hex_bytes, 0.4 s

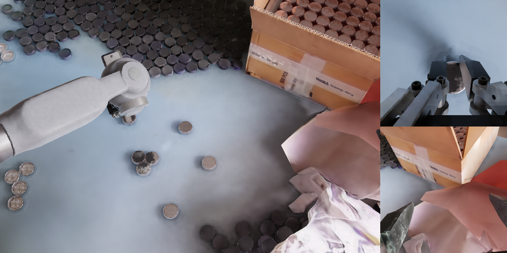R 400 692 356, -10 60 79, 99 0 13, 88. L -170 949 541, -15 94 32, 91 0 42, 16. Camera 957, 0 89 46, 100 0 0

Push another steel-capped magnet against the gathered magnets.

8008008008008008000005F684B7457FD7487EDD3D
